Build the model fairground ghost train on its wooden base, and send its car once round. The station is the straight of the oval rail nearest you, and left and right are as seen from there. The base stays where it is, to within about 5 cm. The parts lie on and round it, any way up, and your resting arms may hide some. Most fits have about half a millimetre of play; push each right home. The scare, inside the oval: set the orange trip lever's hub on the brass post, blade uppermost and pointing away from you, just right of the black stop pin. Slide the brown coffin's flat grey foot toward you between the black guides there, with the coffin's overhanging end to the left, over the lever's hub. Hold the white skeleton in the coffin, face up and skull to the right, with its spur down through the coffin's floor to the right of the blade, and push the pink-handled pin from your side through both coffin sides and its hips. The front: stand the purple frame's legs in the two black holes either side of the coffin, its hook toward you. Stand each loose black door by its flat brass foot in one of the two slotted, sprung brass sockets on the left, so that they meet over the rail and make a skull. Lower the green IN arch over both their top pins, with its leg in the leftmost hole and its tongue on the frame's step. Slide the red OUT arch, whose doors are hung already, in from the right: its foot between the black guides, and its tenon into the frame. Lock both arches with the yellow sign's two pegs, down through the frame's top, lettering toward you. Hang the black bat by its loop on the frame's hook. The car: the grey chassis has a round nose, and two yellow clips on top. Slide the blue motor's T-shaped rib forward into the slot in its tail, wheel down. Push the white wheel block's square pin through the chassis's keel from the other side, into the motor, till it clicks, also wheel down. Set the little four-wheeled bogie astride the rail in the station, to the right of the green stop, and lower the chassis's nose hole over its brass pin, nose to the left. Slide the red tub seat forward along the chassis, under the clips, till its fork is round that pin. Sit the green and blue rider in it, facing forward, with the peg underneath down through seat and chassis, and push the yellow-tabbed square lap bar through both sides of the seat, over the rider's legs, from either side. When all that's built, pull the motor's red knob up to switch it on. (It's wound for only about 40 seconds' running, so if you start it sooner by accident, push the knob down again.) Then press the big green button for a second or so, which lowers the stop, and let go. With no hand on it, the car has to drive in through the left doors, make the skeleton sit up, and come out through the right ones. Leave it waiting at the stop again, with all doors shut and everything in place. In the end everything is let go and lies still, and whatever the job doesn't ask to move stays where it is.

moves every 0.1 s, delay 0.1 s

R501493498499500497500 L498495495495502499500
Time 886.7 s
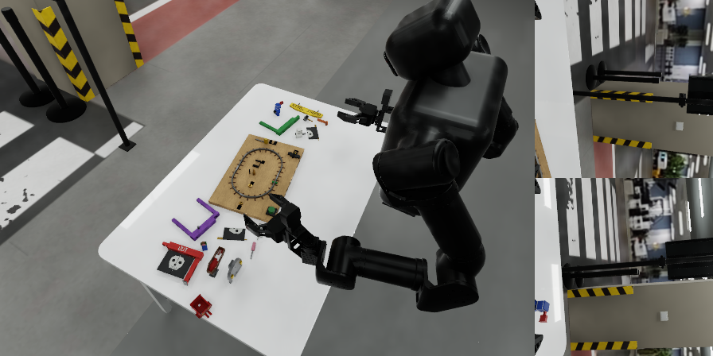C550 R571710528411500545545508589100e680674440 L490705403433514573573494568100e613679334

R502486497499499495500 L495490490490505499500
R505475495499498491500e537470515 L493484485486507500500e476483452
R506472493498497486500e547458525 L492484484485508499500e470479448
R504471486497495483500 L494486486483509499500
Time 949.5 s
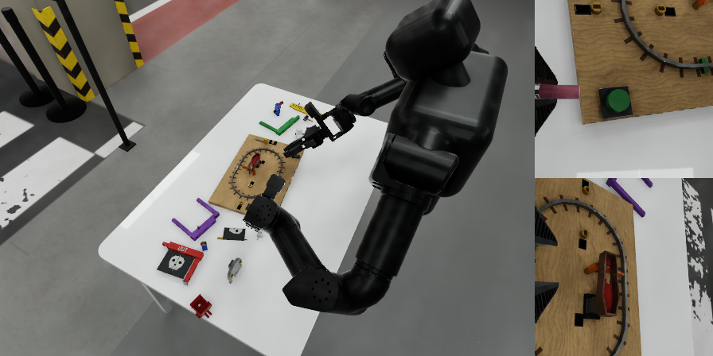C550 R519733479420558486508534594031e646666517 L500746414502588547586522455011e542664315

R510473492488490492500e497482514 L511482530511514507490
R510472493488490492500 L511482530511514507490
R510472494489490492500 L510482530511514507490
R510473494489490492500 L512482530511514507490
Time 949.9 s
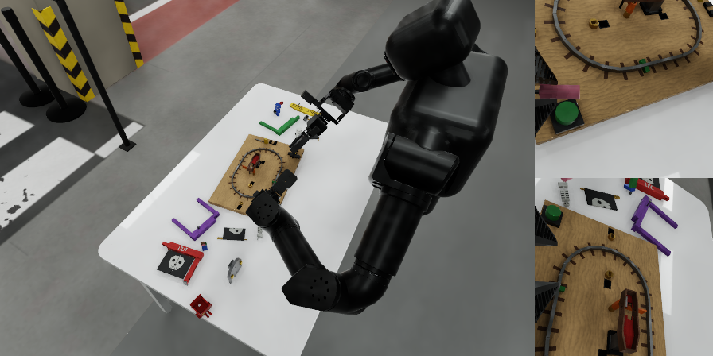C550 R526722473434564460499552585031e644658524 L506739427505580560571540441011e541665316

R512472492489491492500 L511482531511514507490
R513471492489491491500 L511482531511514507490
R503485491493494495500 L511481532511514507490
R491499491497498499500 L511480532511513506490e497513518
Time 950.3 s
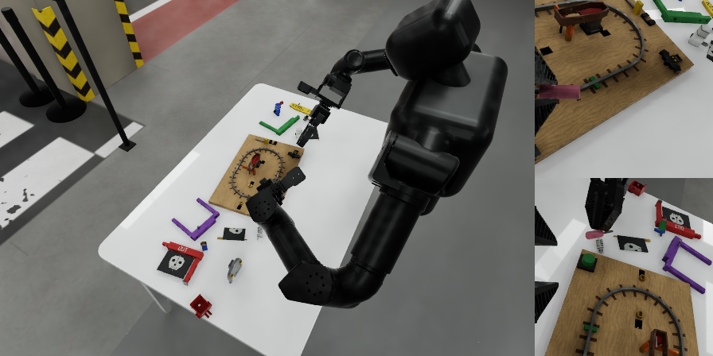C550 R530712470447564444496564577031e639654527 L511733438511571569553555435011e540668321

R495504490 L511479533511513506490e497513520
R498502497 L509480531510512506490
R499500502 L505485522507508505490
L506488519505506504490
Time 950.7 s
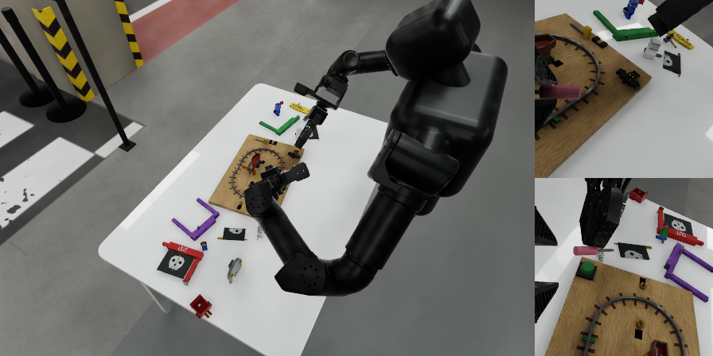C550 R529713467448563442496565576031e636655526 L515727449518563575538566435011e538672327

L506488518505506503490
L506487518505506503490
L504490514504505503490
L503491511504503502490
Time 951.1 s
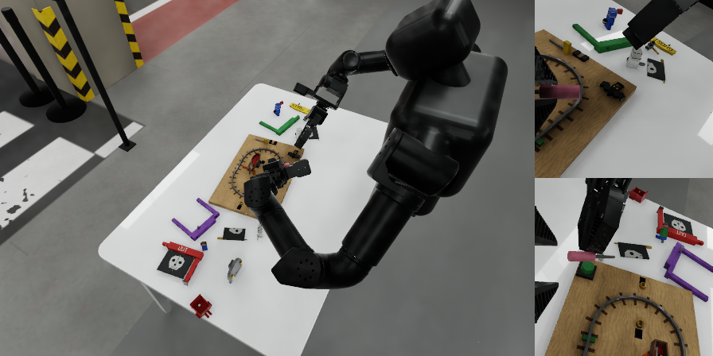C550 R529713467448563442496565576031e636655526 L518724455521560577530571436011e536673331

L502493509503502501490
L502493509502502501490
L503493509502503501490
L503493508503503501490
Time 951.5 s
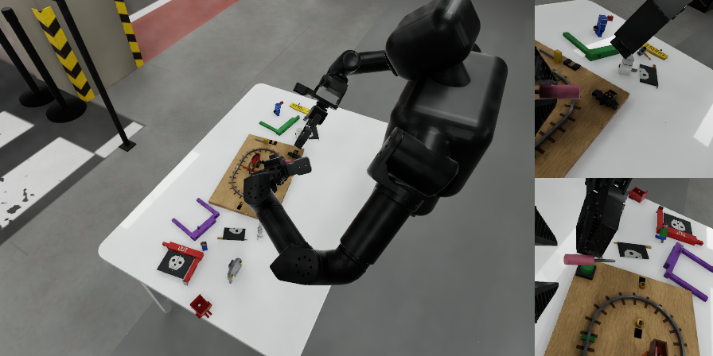C550 R529713467448563442496565576031e636655526 L518722457523559578528573437011e536674333

L502494508502502502490
L502494508502502502490
L501494506
L500495503
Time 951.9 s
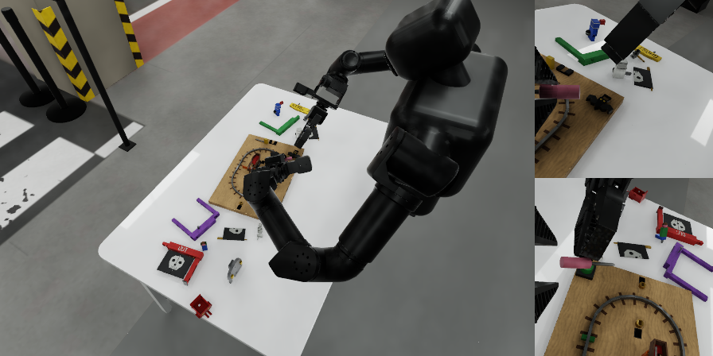C550 R529713467448563442496565576031e636655526 L519721460524558578525574438011e535674335

L500496502
L500496502
L500496502
L500496502
L499497502
L499498502
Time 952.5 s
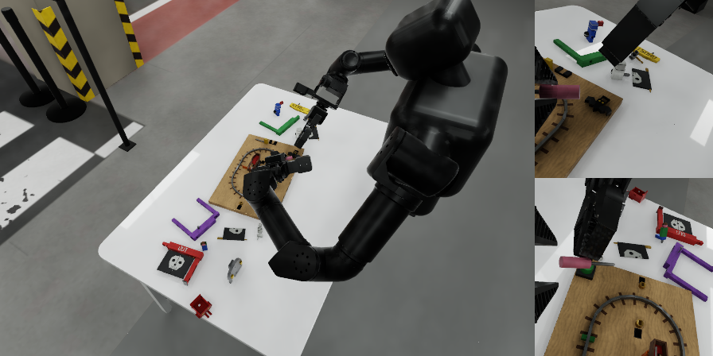C550 R529713467448563442496565576031e636655526 L520721460524557578524575438011e535674336

L499498501
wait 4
R497503496501501499500
R495506493501503498500
R494506489500503498500
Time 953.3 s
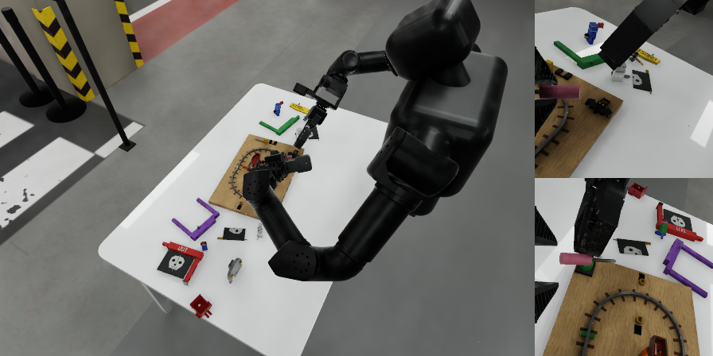C550 R528714466448565444498564577031e636656526 L519720460524557579524575438011e535674336

R494507489501503499500
R495507490
R496507490
R496506493
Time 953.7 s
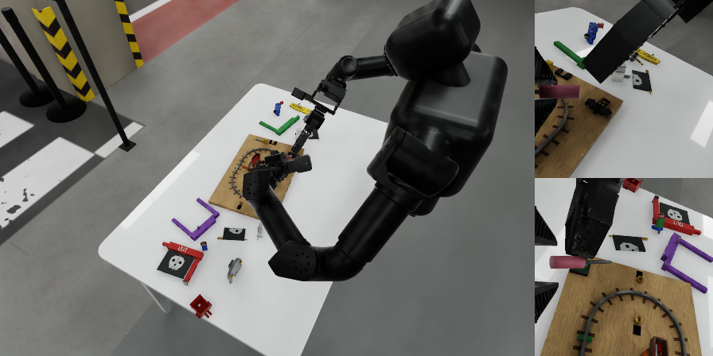C550 R526717463447566446500563577031e634659524 L519720460524557579524575438011e535674336

R496506494
R497504496
R497504496
R496505496
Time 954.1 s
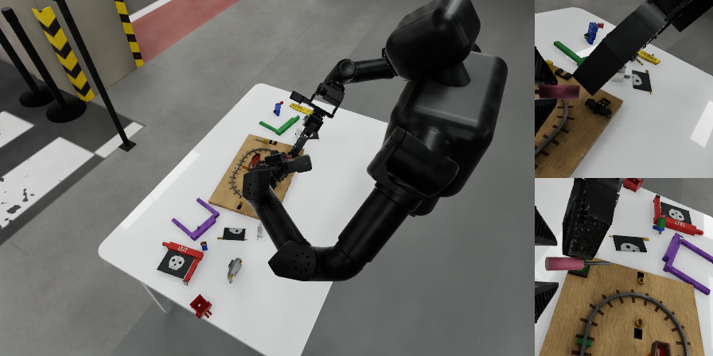C550 R525719462447566446501563577031e633660523 L519720460524557579524575438011e535674336

R496505496
R498502497
R499500498
R499500499499500500470
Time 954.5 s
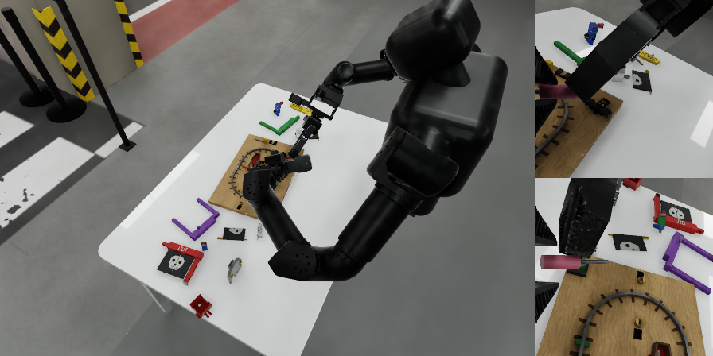C550 R524720461447566447501563577031e632661522 L519720460524557579524575438011e535674336

R499500499499500500470
R500500499500500500478
R500501499501500500490
R500501499500500500490
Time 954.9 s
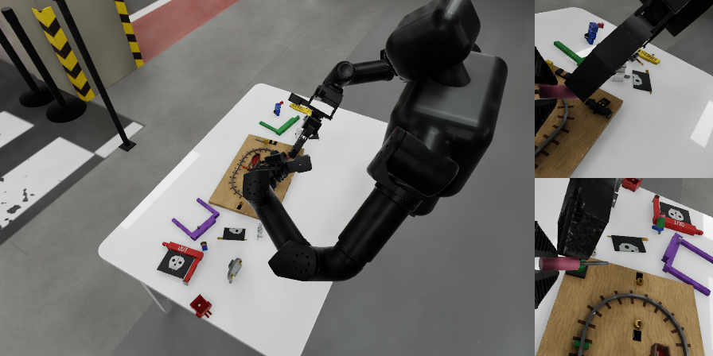C550 R524720461447566446501564577012e631661522 L519720460524557579524575438011e535674336

R500501499500500500490
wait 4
L501500501500500500514
L501500501500500500512
L501500500500500500510
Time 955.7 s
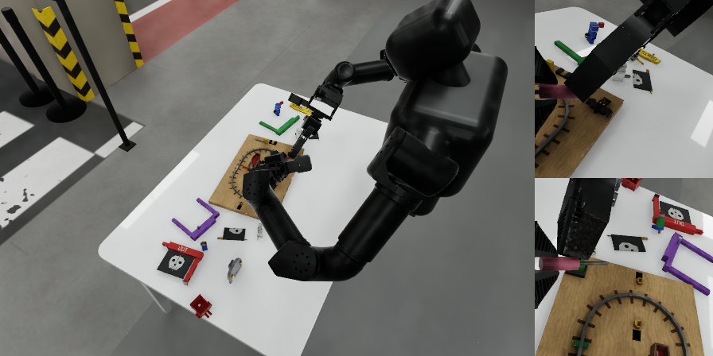C550 R524720461447566446501563577012e631661522 L519720460524557579524575438015e535674336

hold
hold
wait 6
L498496495
L496493491
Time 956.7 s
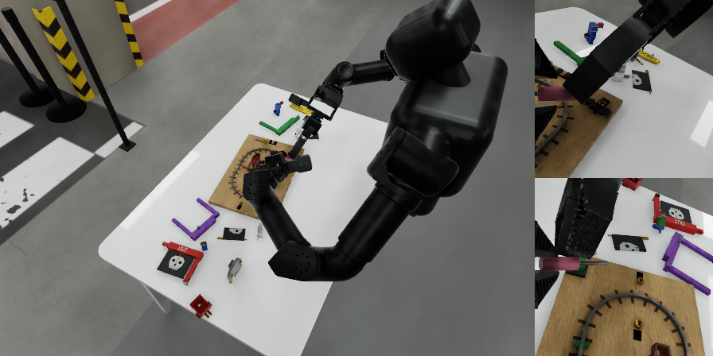C550 R524720461447566446501563577012e631662522 L519720460524557579524575438022e535674335

L494489486
L495486482
L494492478498504503510
L493500476497508507510
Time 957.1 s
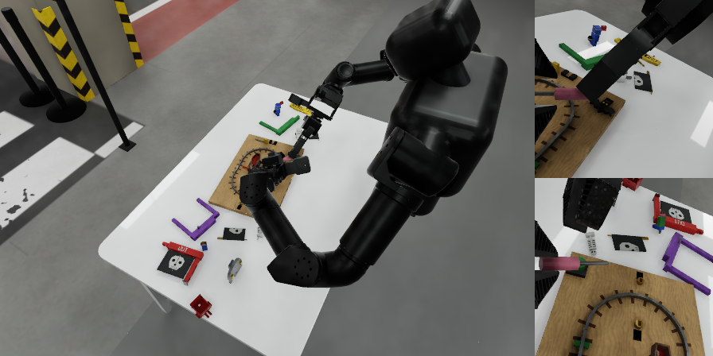C550 R524720461447566446501563577012e631662522 L517716452525558577522574437024e533670331

L491507479496512510508
L492513482494513512500
L494513486494513512500
L496512487494514512500
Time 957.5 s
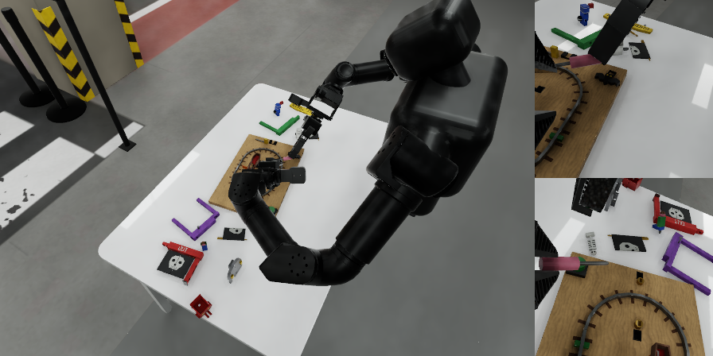C550 R524720461447566446501563577012e631662522 L514720444527568568499571430031e529666331

L495512487494514512500
L495511488494514512500
L495511488494514512500
L496511489494514511500
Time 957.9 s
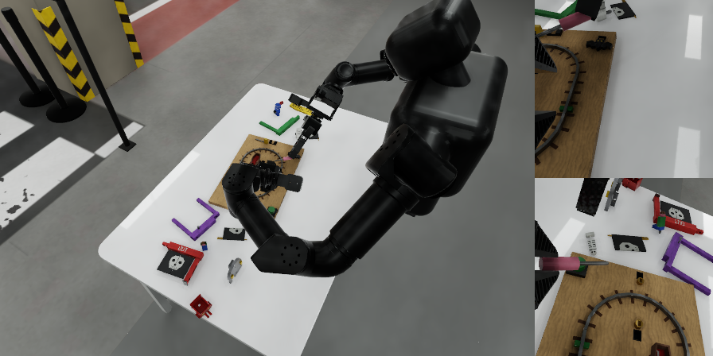C550 R524720461447566446501563577012e631662522 L512725438527578556472562427031e524664336

L496511489494514511500
L496510489494514512500
L496510489494514512500
L497510489495515512500
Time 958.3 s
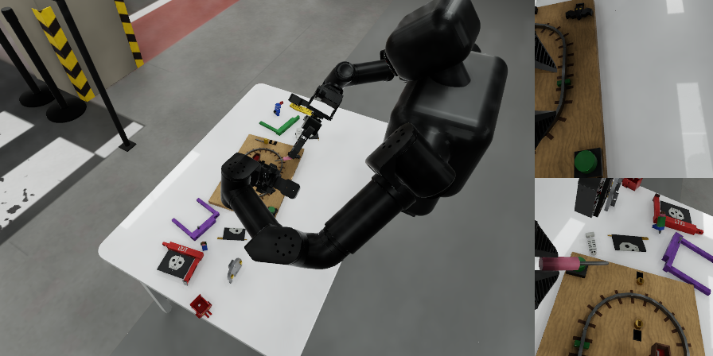C550 R524720461447566446501563577012e631662522 L510730433523587543448548429031e521662340

L497510489495515512500
L497509490494514512500
L498509490494514511500
L498510490494515511500
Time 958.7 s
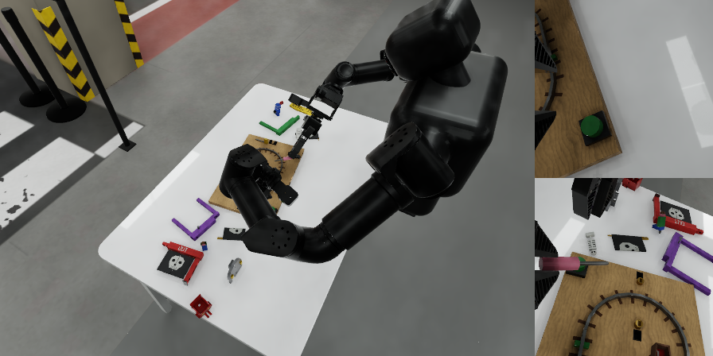C550 R524720461447566446501563577012e631662522 L508734428514594531428532438031e519661343

L497510490494515512500
L498509490495515512500
L498510489495515511500e493491501
L498510489494514511500e492488501
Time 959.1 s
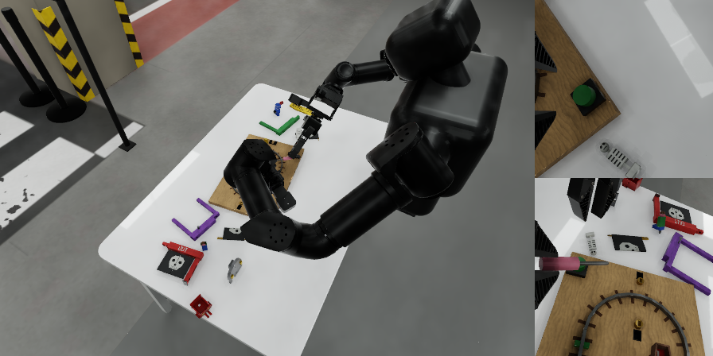C550 R524720461447566446501563577012e631662522 L506738424505597523414516451031e518661345

L496510487493514513500
L497511487494515512500
L497511487494515511500
L498511488494515511500e494491501
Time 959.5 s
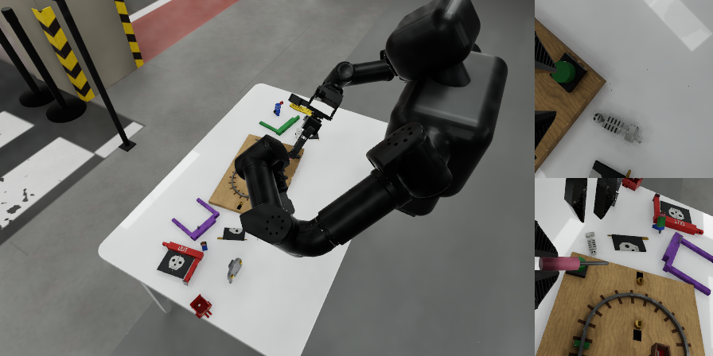C550 R524720461447566446501563577012e631662522 L504742419491599514405496469031e516658345

L498512488494515512500e493488500
L495513484493515512500
L497513485494513510500
L498511487495511509500
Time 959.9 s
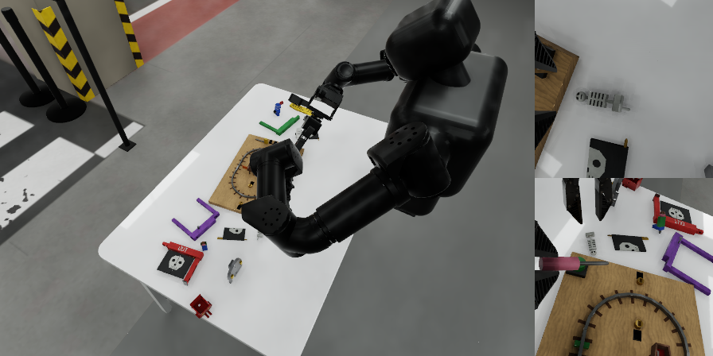C550 R524720461447566446501563577012e631662522 L501747414477597509403478489031e515656345

L499510489496509507500e496492500
L501507492497505504500e494490501
L497505495498503502500
L498506498
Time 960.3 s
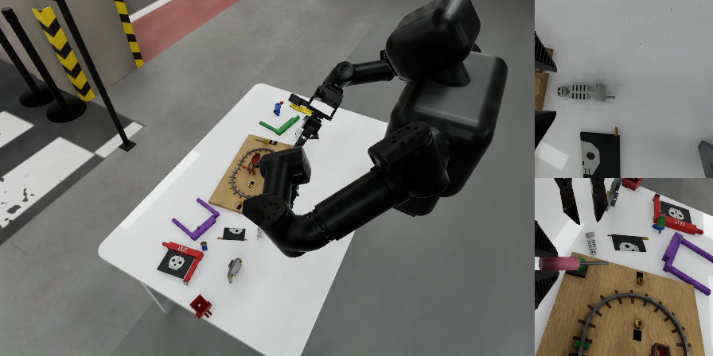C550 R524720461447566446501563577012e631662522 L501750411470595507405470500031e514654345

L497507498500501501500
L497507498
L498508497499501501500e496495504
L499508497e496494505
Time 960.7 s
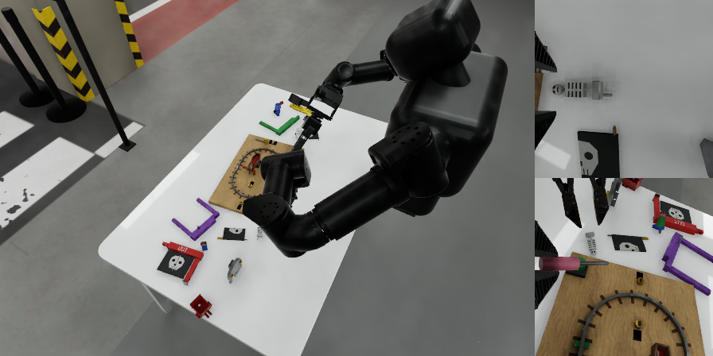C550 R524720461447566446501563577012e631662522 L500753410469595508405469501031e514654346

L498504498
hold
hold
hold
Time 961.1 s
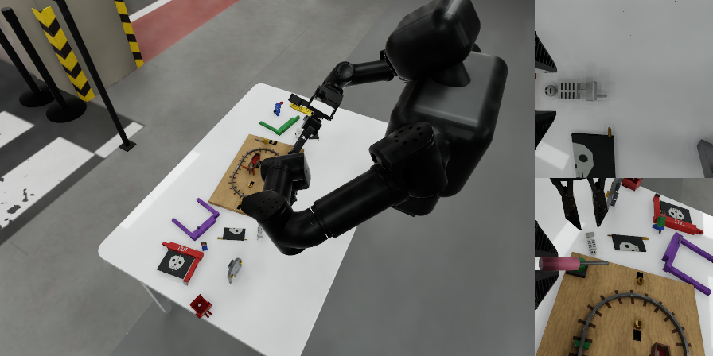C550 R524720461447566446501563577012e631662522 L499754409468595507405468502031e513652346

hold
L498505501
L497511501
L497514500
L497514499
L498509499
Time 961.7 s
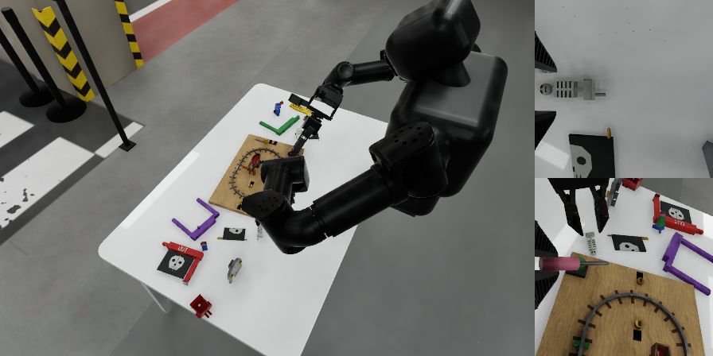C550 R524720461447566446501563577012e631662522 L498758410468594508405468502031e513653347

L499507499
L499508500
L499509500
L499508500
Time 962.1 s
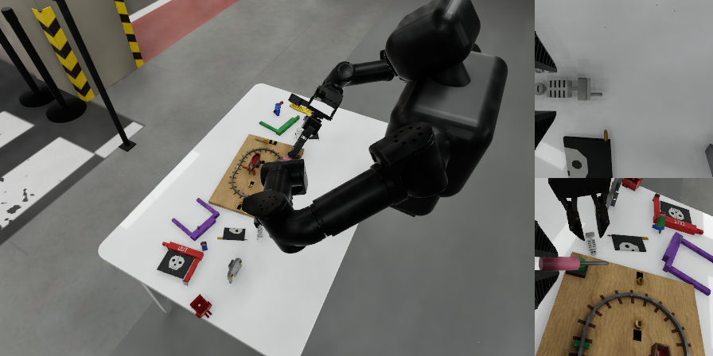C550 R524720461447566446501563577012e631662522 L497761410468594507405468502031e513654349

L499506499
L499506499
L499507500
L500507500
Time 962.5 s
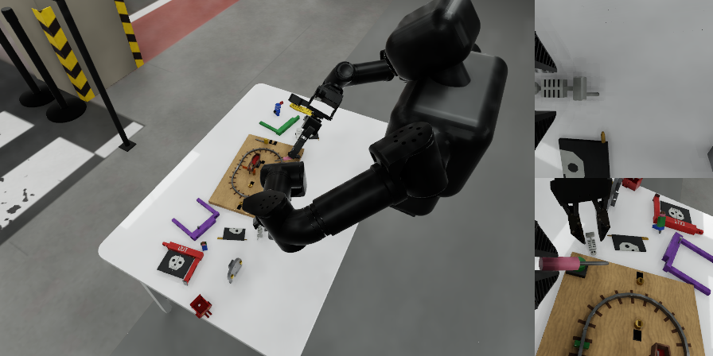C550 R524720461447566446501563577012e631662522 L496764411468594507405468502031e513655349

L500504499
L501502499
L501500499500500500469
L501500500500500500469
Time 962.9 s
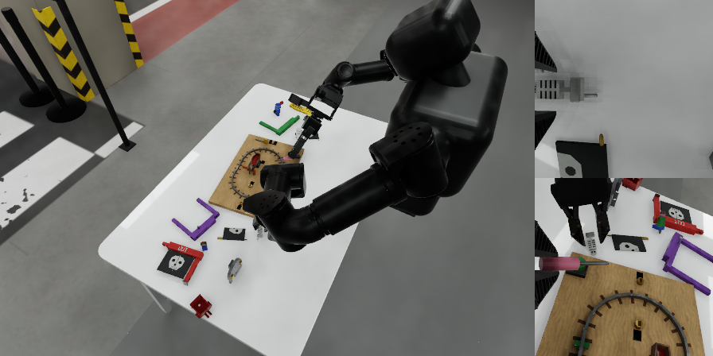C550 R524720461447566446501563577012e631662522 L496765410468595507405468502027e514655350

L501500500500500500477
L500501499500500500486
L501501499500500500486
L501500499500500500486
hold
